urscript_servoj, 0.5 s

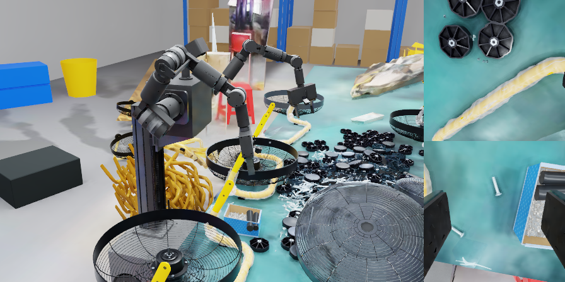R joints 51 75 95 87 -22 45 -6, 484 -358 203, 20 -2 -98, 23 -97 7, 54. L joints -57 73 105 -72 5 -59 -104, 607 491 210, 21 7 -97, -80 -56 -22, 86. Torso joints 479. Base. Head 0 60. Camera 786 -1783 849, -29 89 -34, 95 31 0
servoj([0.8941, 1.3058, 1.6608, 1.5126, -0.3769, 0.7770, -0.1108]) # right
rq_move(96) # right
servoj([-0.9898, 1.2773, 1.8405, -1.2505, 0.0807, -1.0281, -1.8099]) # left
rq_move(0) # left
set_torso([0.479])
set_base([0.000, 0.000, 0.0000])
set_head([0.0000, 1.0514])

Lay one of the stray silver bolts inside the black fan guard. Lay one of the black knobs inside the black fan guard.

servoj([0.8085, 1.3056, 1.6661, 1.4803, -0.3903, 0.7587, -0.1571]) # right
rq_move(134) # right
servoj([-0.9026, 1.2704, 1.8114, -1.1826, 0.1065, -1.0392, -1.7029]) # left
rq_move(15) # left
